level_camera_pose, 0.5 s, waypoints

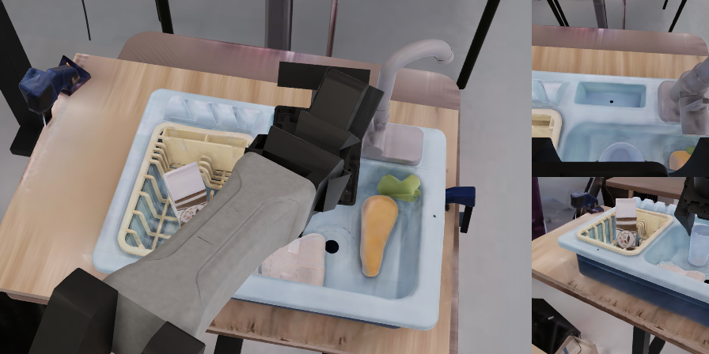R 54 691 410, 7 75 65, 99 1 -12, 45. Camera 786, 0 85 52, 100 0 0
R513673353507575565599501488045

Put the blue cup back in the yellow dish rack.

R513661352506576565599501489038
